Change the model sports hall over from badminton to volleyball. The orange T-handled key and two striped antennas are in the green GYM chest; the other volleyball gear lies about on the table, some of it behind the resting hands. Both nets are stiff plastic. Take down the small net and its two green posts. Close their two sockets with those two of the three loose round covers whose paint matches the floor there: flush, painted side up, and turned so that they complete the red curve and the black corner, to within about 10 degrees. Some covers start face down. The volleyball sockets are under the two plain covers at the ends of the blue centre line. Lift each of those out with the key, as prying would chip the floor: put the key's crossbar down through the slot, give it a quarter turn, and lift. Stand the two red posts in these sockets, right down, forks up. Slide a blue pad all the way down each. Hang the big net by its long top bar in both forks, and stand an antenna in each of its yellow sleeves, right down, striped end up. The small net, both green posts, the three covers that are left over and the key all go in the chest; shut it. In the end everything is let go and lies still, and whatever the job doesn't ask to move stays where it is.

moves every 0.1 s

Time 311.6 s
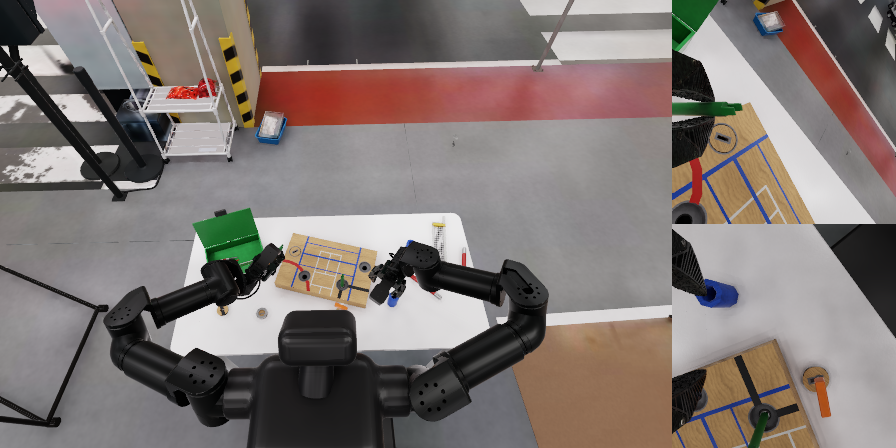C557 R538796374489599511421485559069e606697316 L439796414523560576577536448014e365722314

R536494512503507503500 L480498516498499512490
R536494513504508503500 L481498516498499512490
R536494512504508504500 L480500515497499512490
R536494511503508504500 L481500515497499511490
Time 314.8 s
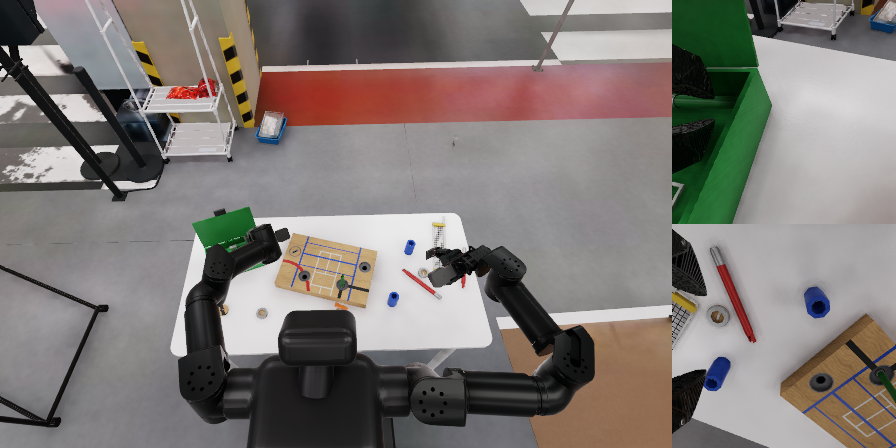C557 R579783386475591534455458579069e616707283 L400826438459577548533562429020e410727347

hold
L503492497
L504485495
L504481497
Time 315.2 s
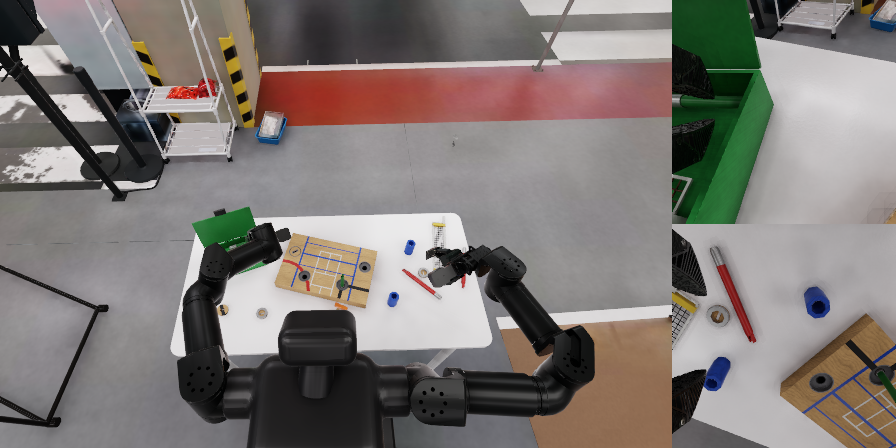C557 R579783386475591534455458579069e616707283 L402823437459578547533561428020e408725347

L502488499
L502491499
L501490498
L501490499
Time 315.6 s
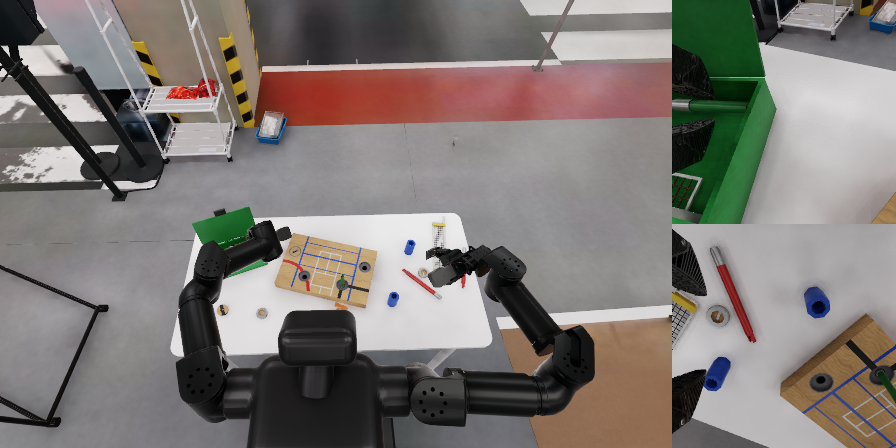C557 R579783386475591534455458579069e616707283 L403820436459578548533561428020e406722347

L501491499
L501492498
L501491499
L501491499
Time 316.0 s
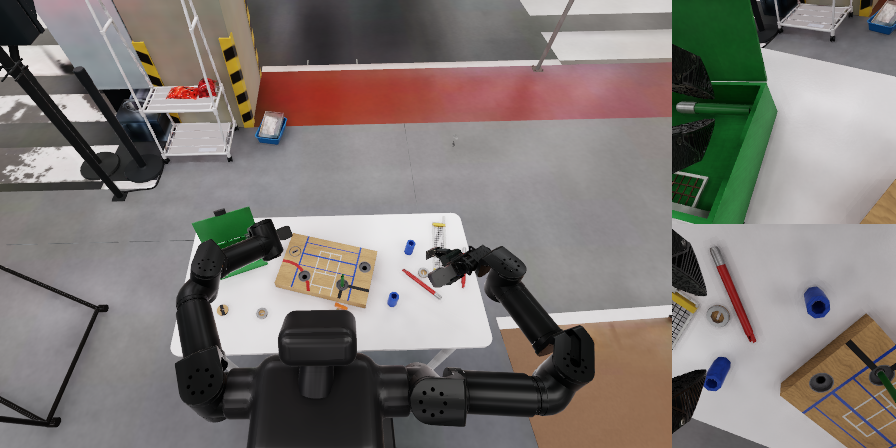C557 R579783386475591534455458579069e616707283 L404817435459578548533561428020e405721347

L500494500
L499497501
L498498501
L498498501
L498498500
L499499500
